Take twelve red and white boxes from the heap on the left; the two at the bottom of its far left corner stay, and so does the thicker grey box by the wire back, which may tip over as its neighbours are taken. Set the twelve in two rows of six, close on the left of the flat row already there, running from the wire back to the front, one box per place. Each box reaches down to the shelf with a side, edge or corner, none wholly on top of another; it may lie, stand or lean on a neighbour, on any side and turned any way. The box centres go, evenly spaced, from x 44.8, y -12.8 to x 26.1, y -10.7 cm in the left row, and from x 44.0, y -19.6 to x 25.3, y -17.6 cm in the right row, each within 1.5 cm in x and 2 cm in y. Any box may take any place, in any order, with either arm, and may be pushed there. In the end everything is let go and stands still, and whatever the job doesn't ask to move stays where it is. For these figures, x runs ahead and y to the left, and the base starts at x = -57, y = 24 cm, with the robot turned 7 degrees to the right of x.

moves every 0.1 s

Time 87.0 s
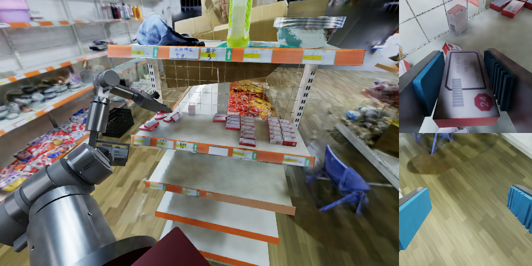C534 R666676253553570547565502424074e583634169 L464596443564558550560503420035e417594357 E548533

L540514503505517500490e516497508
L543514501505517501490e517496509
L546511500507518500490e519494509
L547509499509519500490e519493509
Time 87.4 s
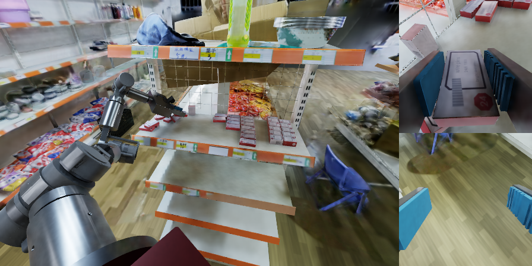C534 R666676253553570547565502424074e583634169 L480601444574555538539511409035e423592361 E548533

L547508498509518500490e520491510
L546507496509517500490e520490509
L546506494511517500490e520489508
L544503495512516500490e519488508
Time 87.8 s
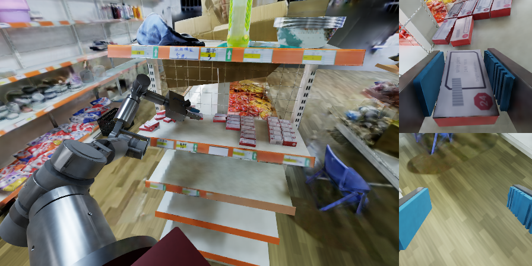C534 R666676253553570547565502424074e583634169 L503604443583551524509529405035e432587365 E548533

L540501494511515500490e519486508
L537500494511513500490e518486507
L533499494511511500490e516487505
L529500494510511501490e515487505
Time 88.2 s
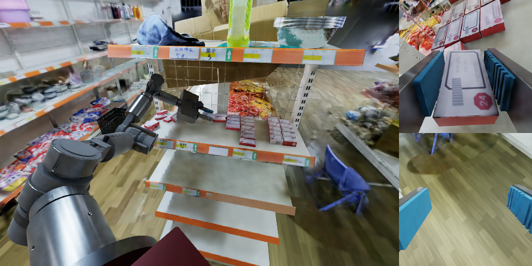C534 R666676253553570547565502424074e583634169 L517605441586548516493544410035e439583367 E548533

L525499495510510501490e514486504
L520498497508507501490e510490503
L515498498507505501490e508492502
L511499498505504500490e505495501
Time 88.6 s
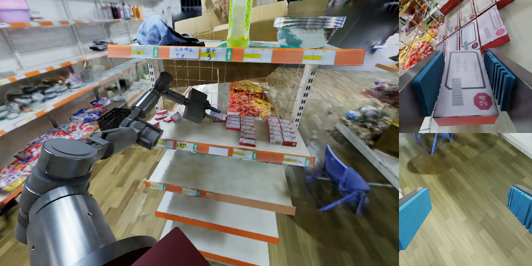C534 R666676253553570547565502424074e583634169 L526604439587548512481555419035e444577369 E548533

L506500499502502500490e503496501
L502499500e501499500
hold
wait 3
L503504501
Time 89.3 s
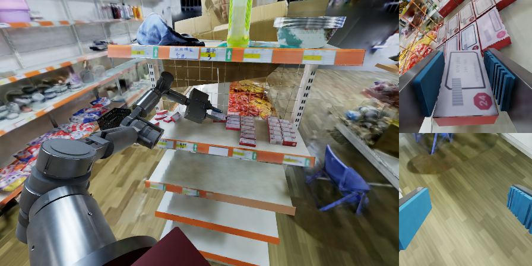C534 R666676253553570547565502424074e583634169 L527604439587548512480556420035e445576369 E548533

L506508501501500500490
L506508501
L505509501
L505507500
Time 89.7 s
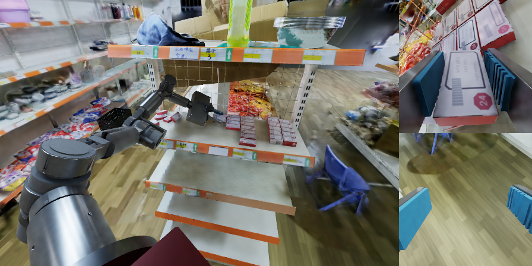C534 R666676253553570547565502424074e583634169 L529608440587548512480557420035e447577369 E548533

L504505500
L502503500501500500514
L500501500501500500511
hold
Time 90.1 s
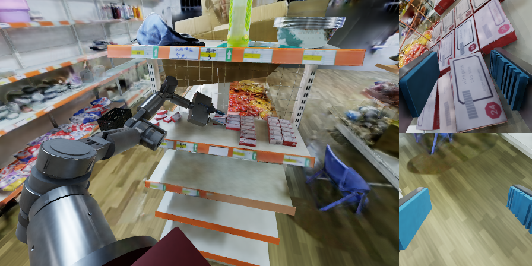C534 R666676253553570547565502424074e583634169 L531609439587548512479558421047e447577369 E548533

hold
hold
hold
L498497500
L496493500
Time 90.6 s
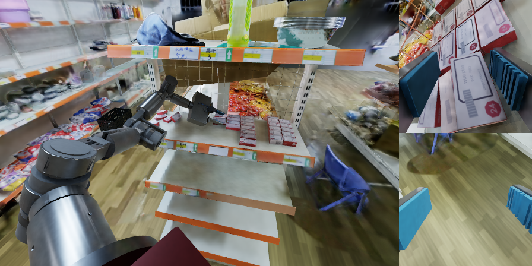C534 R666676253553570547565502424074e583634169 L530608440587548512479558421046e446578369 E548533

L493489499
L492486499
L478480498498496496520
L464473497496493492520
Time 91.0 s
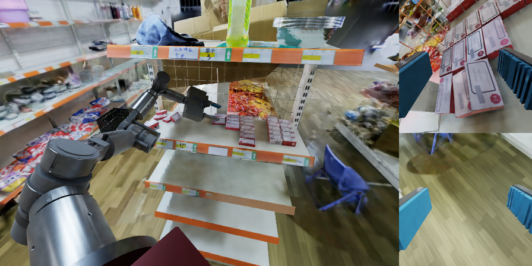C534 R666676253553570547565502424074e583634169 L523599439589544515486557419063e439581368 E548533

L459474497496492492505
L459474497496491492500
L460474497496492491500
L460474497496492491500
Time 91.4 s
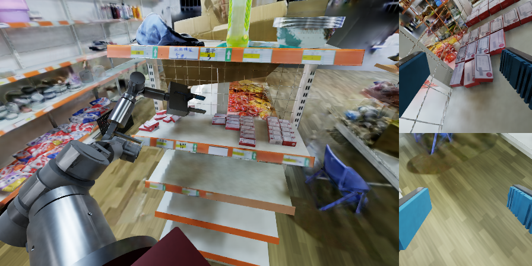C534 R666676253553570547565502424074e583634169 L505587437591532524504552415066e426589363 E548533

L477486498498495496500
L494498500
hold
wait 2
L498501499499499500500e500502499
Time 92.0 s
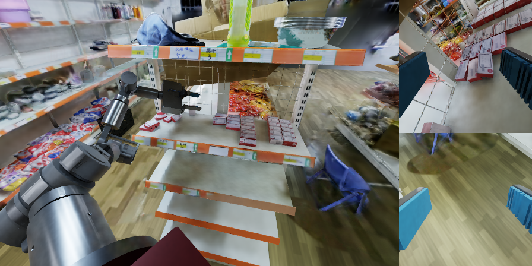C534 R666676253553570547565502424074e583634169 L501584437591531527508551414066e423591361 E548533

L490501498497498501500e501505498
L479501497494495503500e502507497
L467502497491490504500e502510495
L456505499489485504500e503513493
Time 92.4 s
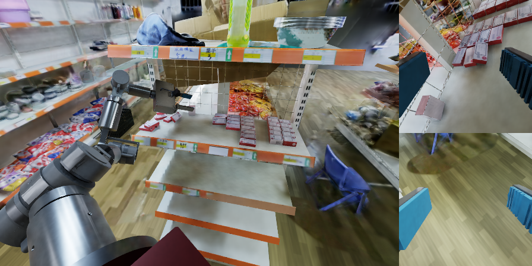C534 R666676253553570547565502424074e583634169 L492584435588537531514543411066e423593360 E548533

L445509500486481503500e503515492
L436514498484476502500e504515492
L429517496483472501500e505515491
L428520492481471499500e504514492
